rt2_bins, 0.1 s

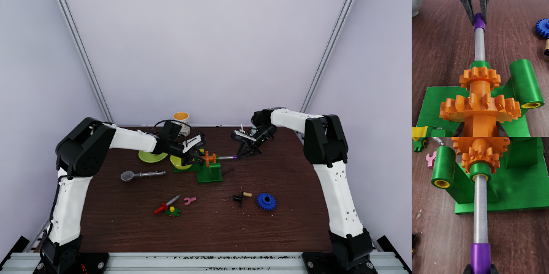R 395 -149 92, -24 69 -69, 96 8 -25, 16. L 380 15 92, 7 -86 -51, -100 -8 -1, 25. Camera -171 6 665, 77 -1 -63, 0 -100 1

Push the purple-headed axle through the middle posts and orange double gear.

0 129 130 127 127 127 126 255 128 128 128 128 128 128 222
